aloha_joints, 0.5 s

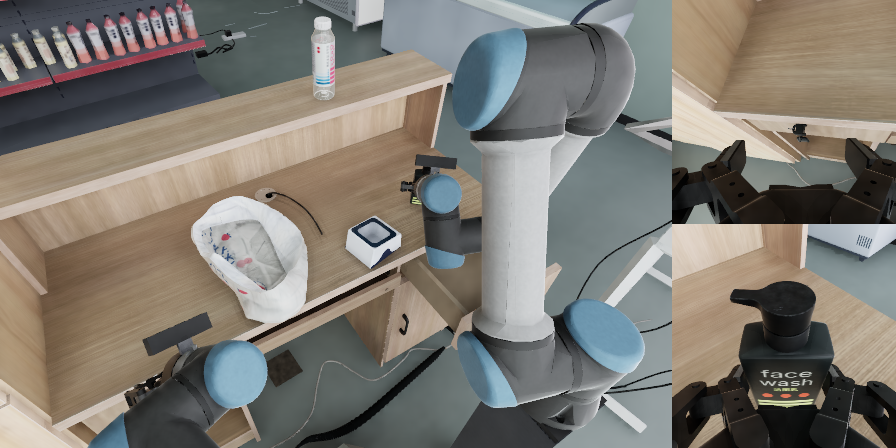R joints -199 -59 140 -221 -104 13, 527 -436 76, 63 -48 -62, -62 -78 -2, 59. L joints -248 -119 157 -118 -48 -79, 339 285 100, 57 37 -73, 22 -93 -30, 85. Camera -66 184 777, 60 -35 -71, -51 -86 0
[-4.336, -2.074, 2.743, -2.057, -0.842, -1.380, 1.00, -3.479, -1.038, 2.435, -3.852, -1.819, 0.226, 0.70]

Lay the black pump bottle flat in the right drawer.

[-4.336, -2.074, 2.743, -2.057, -0.842, -1.380, 1.00, -3.535, -1.265, 2.477, -3.458, -1.742, 0.369, 0.23]
